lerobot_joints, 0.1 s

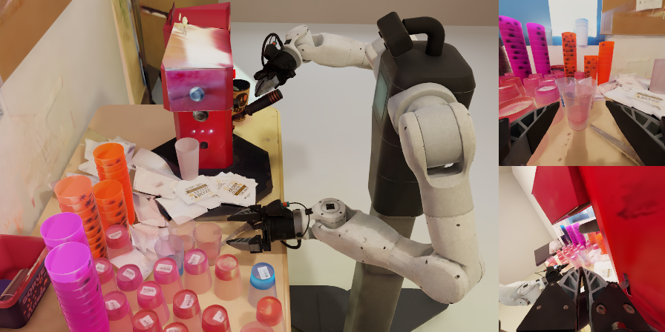R joints -128 -36 133 -117 64 34 54, 347 -247 298, 51 82 -24, 74 -57 -36, 0. L joints 105 -65 -50 -108 -12 -5 45, 404 102 93, 99 2 -12, 2 -100 0, 79. Camera 325 980 965, 3 -80 -60, -100 -4 0
{"right_j1.pos": -128.1, "right_j2.pos": -36.4, "right_j3.pos": 132.5, "right_j4.pos": -116.5, "right_j5.pos": 64.4, "right_j6.pos": 33.9, "right_j7.pos": 54.2, "right_grip.pos": 0, "left_j1.pos": 105.2, "left_j2.pos": -65.1, "left_j3.pos": -49.6, "left_j4.pos": -108.5, "left_j5.pos": -11.7, "left_j6.pos": -4.7, "left_j7.pos": 45.3, "left_grip.pos": 99}

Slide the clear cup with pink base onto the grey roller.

{"right_j1.pos": -128.1, "right_j2.pos": -36.4, "right_j3.pos": 132.5, "right_j4.pos": -116.5, "right_j5.pos": 64.4, "right_j6.pos": 33.9, "right_j7.pos": 54.2, "right_grip.pos": 0, "left_j1.pos": 94.5, "left_j2.pos": -71.3, "left_j3.pos": -43.6, "left_j4.pos": -95.2, "left_j5.pos": -11.5, "left_j6.pos": -9.5, "left_j7.pos": 57.1, "left_grip.pos": 100}
